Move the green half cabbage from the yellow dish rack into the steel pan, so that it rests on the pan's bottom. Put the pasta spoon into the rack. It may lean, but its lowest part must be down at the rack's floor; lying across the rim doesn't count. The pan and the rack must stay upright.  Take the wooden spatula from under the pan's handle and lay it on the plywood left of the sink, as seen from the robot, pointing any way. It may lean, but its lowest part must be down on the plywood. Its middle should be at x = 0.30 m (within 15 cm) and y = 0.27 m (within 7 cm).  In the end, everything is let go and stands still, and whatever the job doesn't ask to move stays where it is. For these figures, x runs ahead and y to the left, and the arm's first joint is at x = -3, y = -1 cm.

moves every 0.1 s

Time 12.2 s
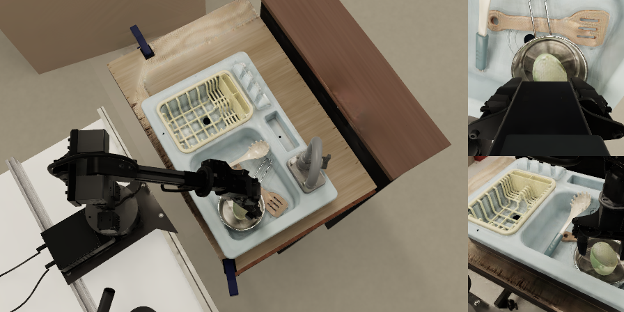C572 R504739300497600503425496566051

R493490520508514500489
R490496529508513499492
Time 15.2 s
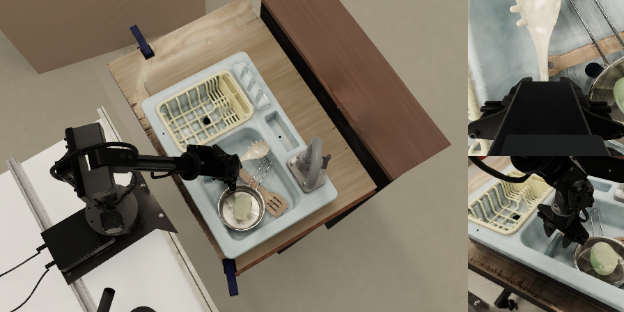C572 R498748322504596527460477589030

R499504500500499500470
R500501500500499500470
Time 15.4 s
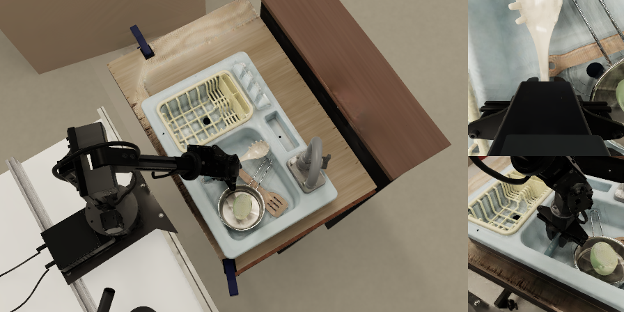C572 R497749322504596527460477589017

R500501500500499500484
R500501500500499500488
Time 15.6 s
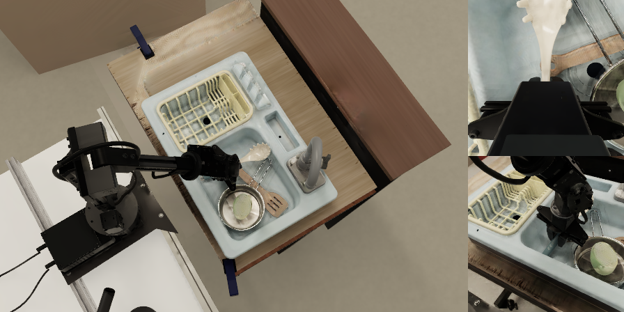C572 R497749322504596527460477589012

R500500500500499500488
R500500500500499500488
R503481497
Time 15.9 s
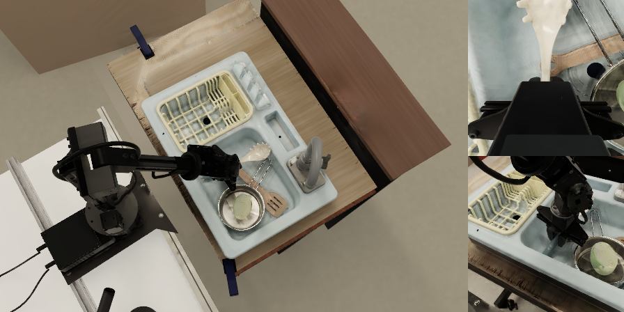C572 R497749322504596527460477589012

R506462495
R503448500
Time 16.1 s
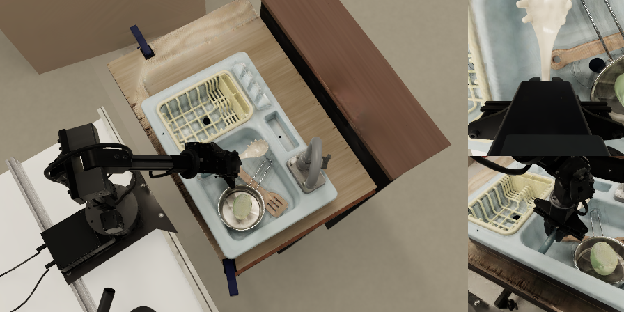C572 R496742322498597526458476587012

R500440508501501497490
R501461506501501496490
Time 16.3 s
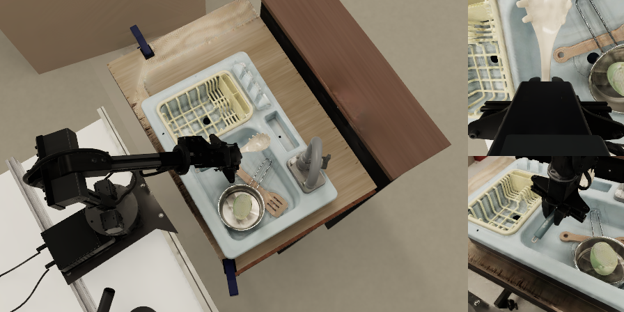C572 R496732323500596527460475588012

R503484502500500496490
R500496499
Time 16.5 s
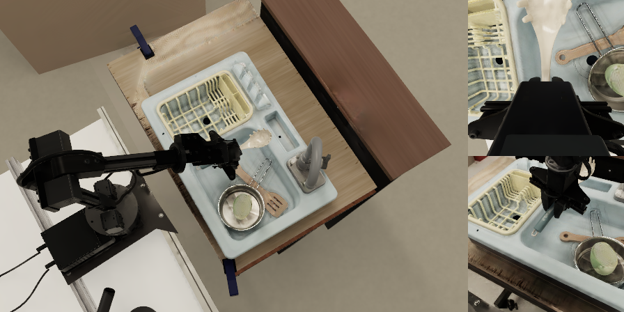C572 R497730323502596527459476588012

R500497500
R501497499
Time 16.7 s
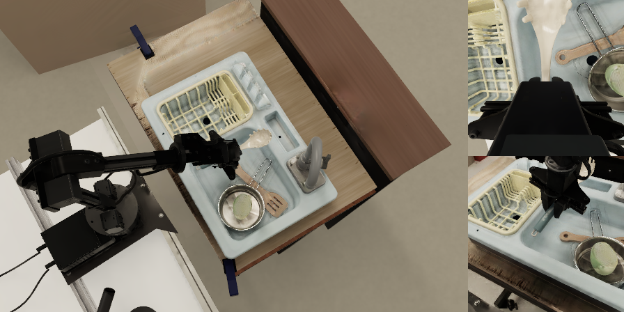C572 R497730323502596527459476588012

R501497499
R501497500
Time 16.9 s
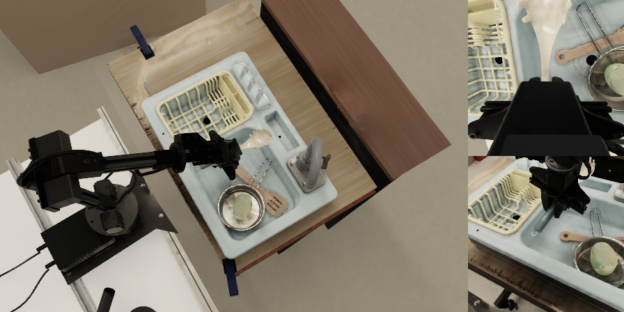C572 R497730323502596527459476588012

hold
hold
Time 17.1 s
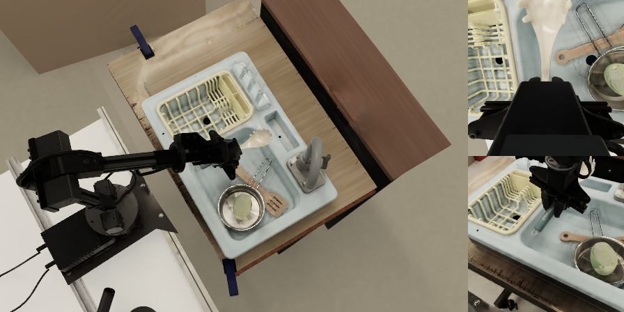C572 R497730323502596527459477588012

hold
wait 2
R494494510501499499490
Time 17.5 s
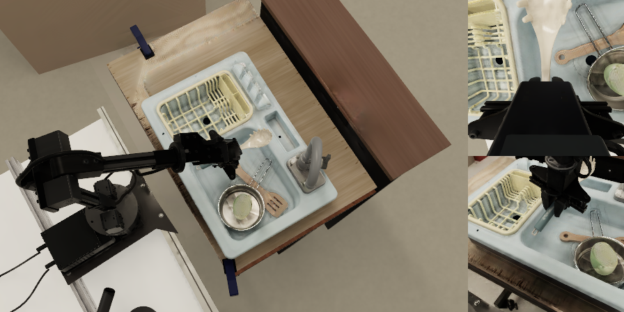C572 R497729324502596527459477588012

R488489520501497498490
R486491530501496497490
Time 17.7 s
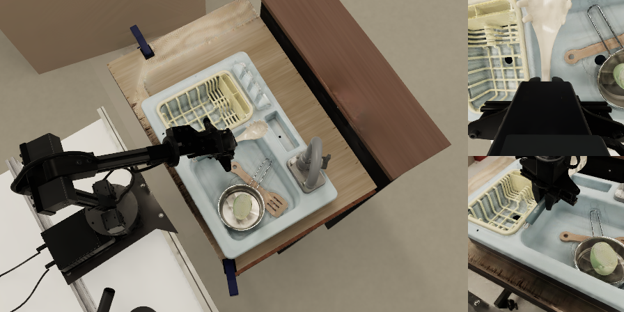C572 R495727327503596527459477588012

R485496534502496497490
R484498535501495498490
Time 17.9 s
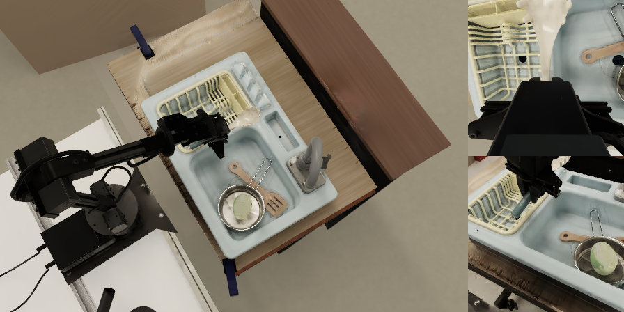C572 R491726335502596527457476587012

R491499522501497498490
R490508519501497498490
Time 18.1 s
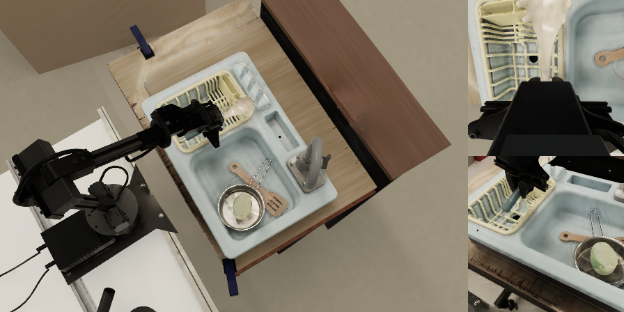C572 R489726339504596528455476586012

R486516523501498498490
R480521526501496498490
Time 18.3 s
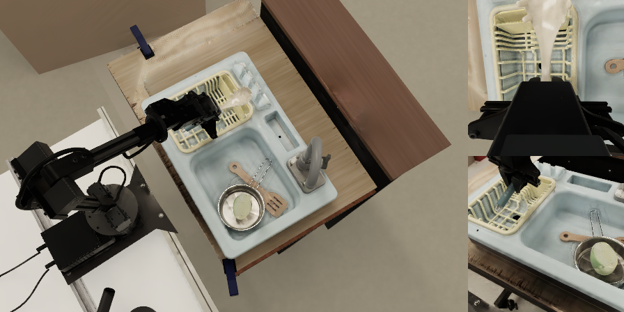C572 R487727345508595532453476585012

R484517518500496499490
R487521514499496500490
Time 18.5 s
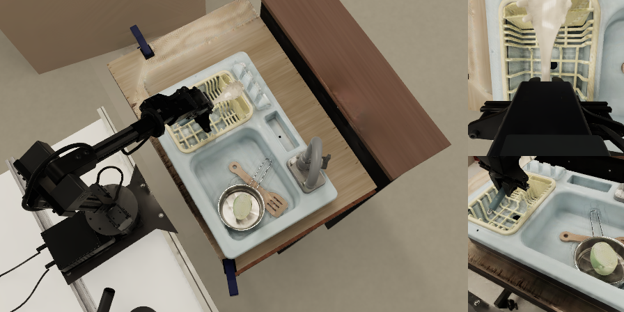C572 R485730348509594532451476584012

R491523514
R489524512499498501490
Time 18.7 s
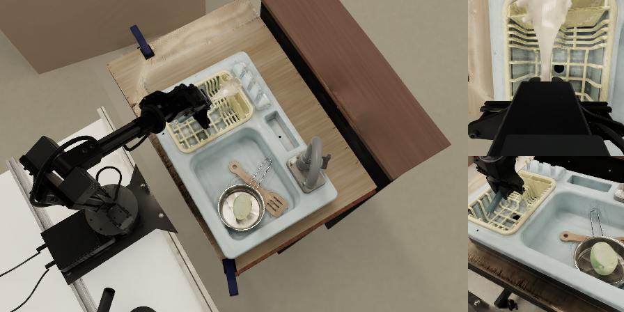C572 R483733352509594533450476583012

R491521510
R492517508499498500490
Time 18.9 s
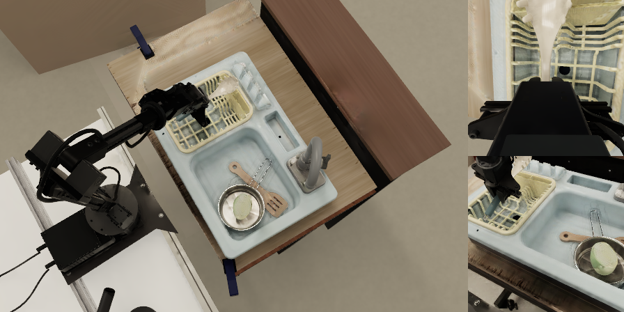C572 R482736354509594533449476582012

R495512504
R496511501
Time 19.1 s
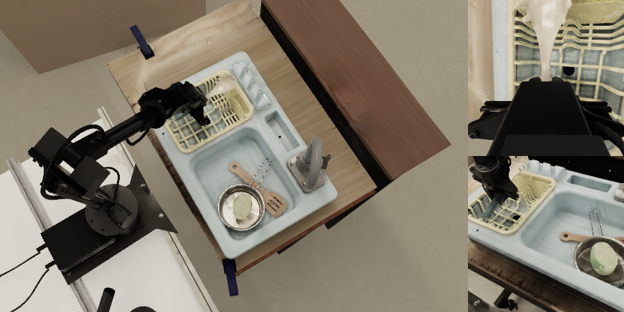C572 R481738355509594533448476582012

R498511501
R497512501
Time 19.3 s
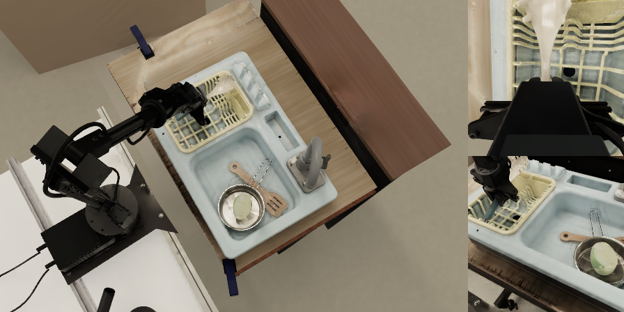C572 R481739355509594533447477582012

R497512501
R497512501
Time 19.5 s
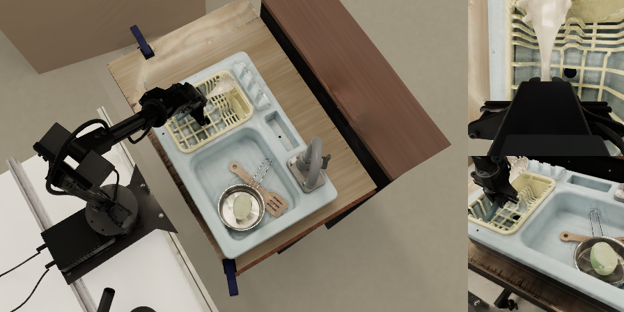C572 R481740355509594533447477582012

R497512500
R497509499
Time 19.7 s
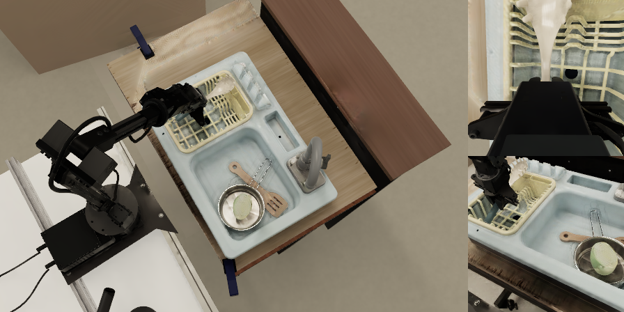C572 R481742356509594532447477582012

R497506499499500501515
R498505499500500501515
